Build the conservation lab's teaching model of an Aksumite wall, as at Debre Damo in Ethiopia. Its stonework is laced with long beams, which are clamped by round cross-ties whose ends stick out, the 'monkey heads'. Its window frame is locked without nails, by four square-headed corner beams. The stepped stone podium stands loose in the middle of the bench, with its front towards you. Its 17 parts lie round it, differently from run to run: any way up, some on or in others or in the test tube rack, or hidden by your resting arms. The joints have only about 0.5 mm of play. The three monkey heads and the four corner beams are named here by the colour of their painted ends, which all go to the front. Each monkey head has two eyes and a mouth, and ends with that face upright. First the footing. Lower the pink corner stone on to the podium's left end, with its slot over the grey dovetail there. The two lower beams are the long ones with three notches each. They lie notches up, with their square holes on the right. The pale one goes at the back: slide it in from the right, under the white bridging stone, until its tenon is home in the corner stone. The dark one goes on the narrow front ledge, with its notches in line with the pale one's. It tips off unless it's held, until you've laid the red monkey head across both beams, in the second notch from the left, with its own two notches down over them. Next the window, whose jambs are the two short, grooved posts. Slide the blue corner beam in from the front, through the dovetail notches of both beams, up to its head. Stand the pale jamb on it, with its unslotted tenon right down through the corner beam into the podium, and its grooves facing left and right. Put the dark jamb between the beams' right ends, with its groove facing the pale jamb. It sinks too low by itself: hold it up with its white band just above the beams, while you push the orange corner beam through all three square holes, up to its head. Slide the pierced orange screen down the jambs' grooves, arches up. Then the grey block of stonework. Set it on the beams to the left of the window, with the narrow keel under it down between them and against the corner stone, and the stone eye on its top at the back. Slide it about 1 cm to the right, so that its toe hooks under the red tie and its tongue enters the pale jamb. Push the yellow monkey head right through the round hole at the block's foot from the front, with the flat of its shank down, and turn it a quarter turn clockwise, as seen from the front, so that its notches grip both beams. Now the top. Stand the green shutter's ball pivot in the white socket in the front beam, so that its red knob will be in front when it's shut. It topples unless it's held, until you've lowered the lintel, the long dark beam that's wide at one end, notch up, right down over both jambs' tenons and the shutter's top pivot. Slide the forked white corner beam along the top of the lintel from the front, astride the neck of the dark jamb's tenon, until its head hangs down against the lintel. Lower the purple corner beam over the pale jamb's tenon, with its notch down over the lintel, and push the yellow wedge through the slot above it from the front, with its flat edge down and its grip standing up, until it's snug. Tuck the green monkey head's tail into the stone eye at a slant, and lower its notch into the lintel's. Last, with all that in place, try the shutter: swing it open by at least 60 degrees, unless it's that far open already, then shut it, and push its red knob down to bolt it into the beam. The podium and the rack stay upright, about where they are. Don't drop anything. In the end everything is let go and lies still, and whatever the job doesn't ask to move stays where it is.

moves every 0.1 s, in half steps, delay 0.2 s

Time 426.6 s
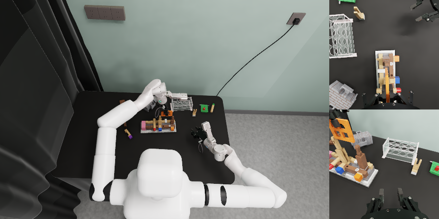C557 R560791402456542579588500548030e632731290 L514772421525597503508501400006e443703361

L500514497e504494499
L500512497e504492499
L496514501
L500520497
